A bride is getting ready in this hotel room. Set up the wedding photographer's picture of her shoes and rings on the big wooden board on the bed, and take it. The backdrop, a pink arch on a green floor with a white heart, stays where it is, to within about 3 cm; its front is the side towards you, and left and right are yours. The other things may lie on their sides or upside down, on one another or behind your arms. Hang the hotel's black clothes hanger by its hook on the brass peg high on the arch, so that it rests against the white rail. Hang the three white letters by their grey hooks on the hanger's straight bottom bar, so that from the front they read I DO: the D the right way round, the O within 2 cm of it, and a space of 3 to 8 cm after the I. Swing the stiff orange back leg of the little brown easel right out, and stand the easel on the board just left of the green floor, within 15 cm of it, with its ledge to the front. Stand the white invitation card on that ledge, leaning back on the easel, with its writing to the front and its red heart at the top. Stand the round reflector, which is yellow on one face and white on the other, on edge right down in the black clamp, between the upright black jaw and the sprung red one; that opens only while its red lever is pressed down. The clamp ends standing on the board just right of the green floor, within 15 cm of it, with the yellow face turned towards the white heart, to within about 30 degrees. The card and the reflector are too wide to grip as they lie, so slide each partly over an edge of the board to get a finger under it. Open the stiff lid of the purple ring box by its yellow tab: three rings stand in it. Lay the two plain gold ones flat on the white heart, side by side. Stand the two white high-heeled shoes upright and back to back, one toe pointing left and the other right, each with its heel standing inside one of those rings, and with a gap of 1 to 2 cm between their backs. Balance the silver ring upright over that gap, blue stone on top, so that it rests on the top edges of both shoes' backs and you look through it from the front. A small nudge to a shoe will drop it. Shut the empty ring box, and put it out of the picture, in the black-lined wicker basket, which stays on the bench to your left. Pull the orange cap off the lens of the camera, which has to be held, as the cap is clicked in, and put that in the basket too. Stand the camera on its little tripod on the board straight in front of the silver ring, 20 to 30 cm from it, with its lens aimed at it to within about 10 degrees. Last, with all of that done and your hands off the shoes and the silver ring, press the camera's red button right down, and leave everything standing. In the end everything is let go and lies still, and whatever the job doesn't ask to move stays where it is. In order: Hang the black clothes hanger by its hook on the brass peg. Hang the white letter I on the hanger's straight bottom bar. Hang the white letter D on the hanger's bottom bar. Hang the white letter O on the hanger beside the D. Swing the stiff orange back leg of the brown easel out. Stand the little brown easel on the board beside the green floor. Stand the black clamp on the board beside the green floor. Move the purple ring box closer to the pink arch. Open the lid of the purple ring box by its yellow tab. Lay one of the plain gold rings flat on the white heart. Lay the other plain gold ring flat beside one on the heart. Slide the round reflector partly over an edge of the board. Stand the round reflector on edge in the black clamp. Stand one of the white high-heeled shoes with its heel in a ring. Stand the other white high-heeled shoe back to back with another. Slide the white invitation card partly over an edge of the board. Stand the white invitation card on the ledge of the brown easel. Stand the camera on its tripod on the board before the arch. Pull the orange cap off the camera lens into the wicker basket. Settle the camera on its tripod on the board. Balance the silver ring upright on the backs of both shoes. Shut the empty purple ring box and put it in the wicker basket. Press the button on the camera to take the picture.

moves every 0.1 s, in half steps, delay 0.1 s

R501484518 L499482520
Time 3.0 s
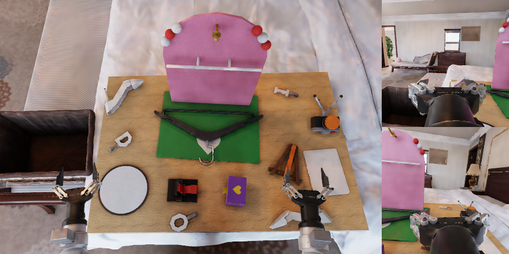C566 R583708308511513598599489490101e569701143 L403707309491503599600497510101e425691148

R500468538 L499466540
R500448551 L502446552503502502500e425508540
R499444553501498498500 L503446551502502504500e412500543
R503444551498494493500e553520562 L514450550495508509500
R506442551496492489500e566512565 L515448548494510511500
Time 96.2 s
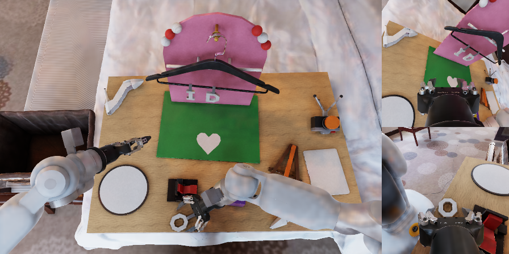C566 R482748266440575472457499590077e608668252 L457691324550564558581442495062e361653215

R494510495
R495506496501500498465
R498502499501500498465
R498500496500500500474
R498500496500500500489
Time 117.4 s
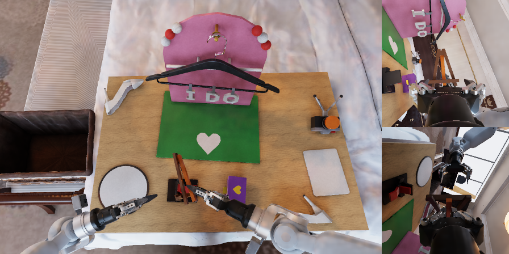C566 R489700288413513548472407475014e632647225 L465700282591474533483405473100e364660196

R479500494501496508490
R484500495501496508490
R485498496502496507490
R484500498502496507490
R482496496502496507490
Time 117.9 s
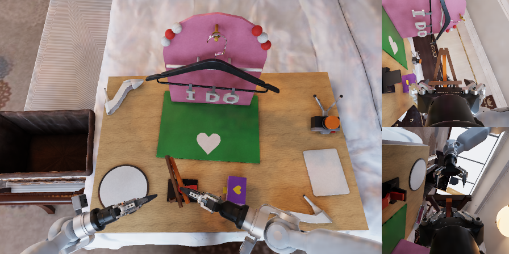C566 R484699286411506545480406473014e629651230 L465700282591474533483405473100e364660196

R482498496502496507490
R485498496502496507490
R491500498 Le497492508
R496500499 Le497492508
R497496500
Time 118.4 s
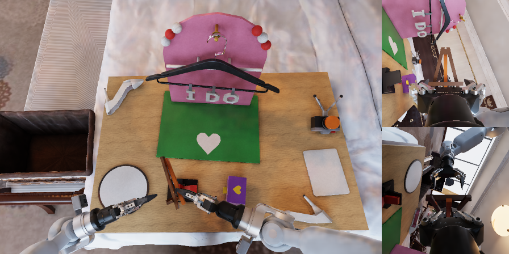C566 R481699286410501543485405471014e627653233 L465700282591474533483405473100e364660197

hold
hold
L522496505498498499500
L545492510498494499500
L536488506
L530486504
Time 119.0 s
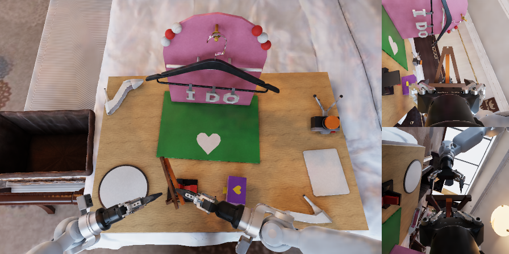C566 R481699285410501543485405471014e627653233 L470700283590474535483405473100e365662196

L533490511500498497500
L534488509
L529490505
L522492505
L518494504
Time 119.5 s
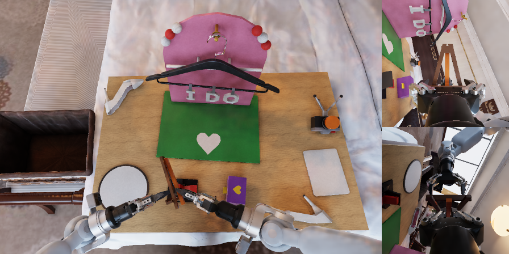C566 R481699286410501543485405471014e627653233 L477698285589473536482405473100e367667196

L516494505
L516494505
L515494504
L515494504
L510494503
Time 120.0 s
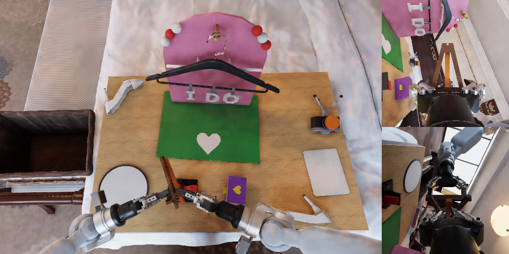C566 R481699286410501543485405471014e627653233 L480697286589473536482405473100e368670196

L507496501498500499468
L503498500500498500468
L503498500500500500477
L501500498500500500484
L501500498500500500484
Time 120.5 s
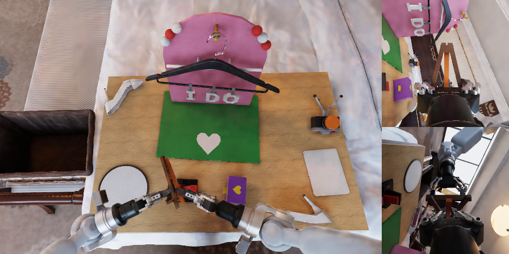C566 R481699286410501543485405471014e627653233 L481697287589473537482405473085e368671196

L502500497500500500484
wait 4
R504500501498492499490
R510498503497484495490
R518494509496476492490
R524492514496472492490
R525492520499470492490 L498502503
R524492521499470492490 L498502503
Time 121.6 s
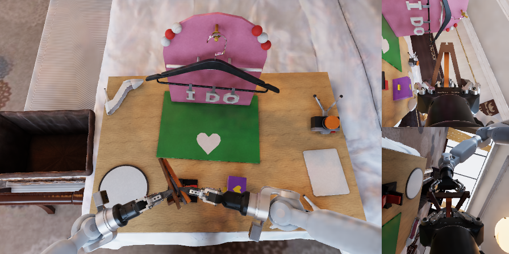C566 R484698286403507524486405472014e628647234 L482697286589473536482405473085e368671196

R520492523497472490490 L496502505
R520492523497472490490 L498500503
R519492525497470490490 L498502503
R517492526497470490490
R514492527497470490490
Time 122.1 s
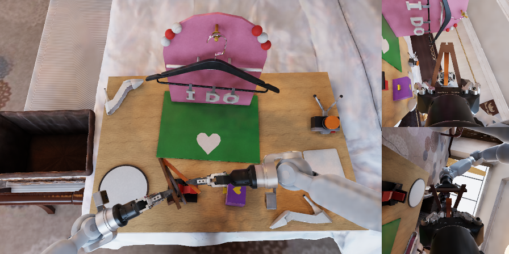C566 R490696290401515496487405472014e623640243 L482697286589472536482405473085e368671196

R513492526499472492490
R508496519499482494490
R505496517498486496490e462460544
R506496515498484496490e456452549
R506494518498482493490
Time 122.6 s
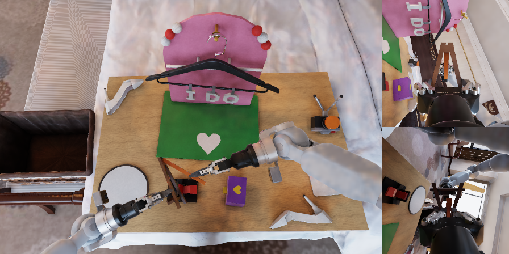C566 R492695293405520475487405471014e614634255 L481697286589472537482405473085e368671196

R504496514499488494490
R504496514498490496490
R506496515498486496490e446460542
R505496517498488496490e446454539
R505496517
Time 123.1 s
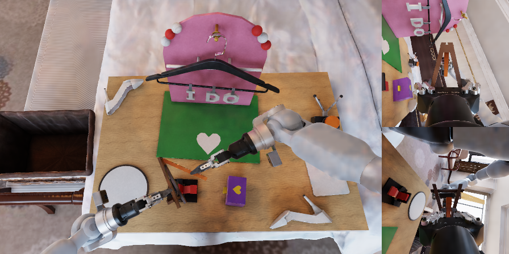C566 R493695295411523462488405472014e604627264 L481697287589472537482405473085e368671196

R506498512
R506498512 L502502497
R506498512 L502502497
R506498512 L502502497
R506498512 L502502497
R507498511 L502502497
R507498511 L501502496
R508496516501498498490 L501502496
R509494520500490497490 L501502496
R512492527499488494490e444474532 L501504496
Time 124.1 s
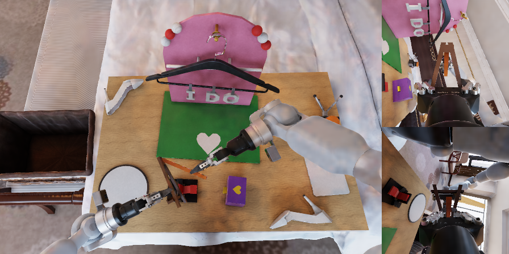C566 R493694295413524457488405472014e599624268 L481696287589472537482406473085e368671196

R511494532499490494490e438470533 L501504496
R514494534502490494490 L501506496
R515494535505494494490 L502508494
R514494534507502495490 L502508494
R514496531504506498490 L502508491
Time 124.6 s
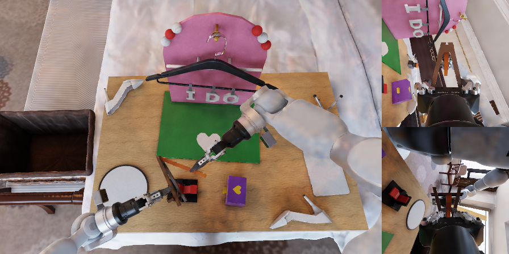C566 R493693296420526446488405472014e587621274 L481696288588472537482406472084e368671196

R515496530504506498490 L502508488
R516496528504506498490 L502508488
R516496528504506498490 L503510487
R516496528503506500490 L503510487
R516496528503506500490 L503510487
R516496528503506500490 L503510487
R516496528503506500490 L503510487
R516496528504506498518 L503510487
R516496528504506498518 L503510487
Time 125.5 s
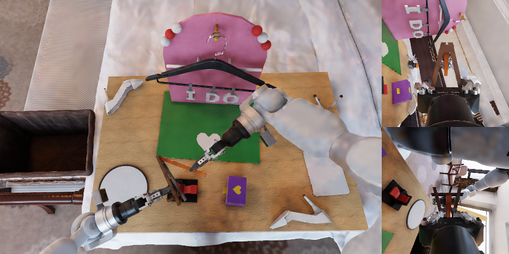C566 R493693297420527446487405471015e587621275 L481696288588472538482406472084e368671196

R512496520503506500514 L502506491
R503502502 L504494495
R503504500 L504494495
L502496497
hold
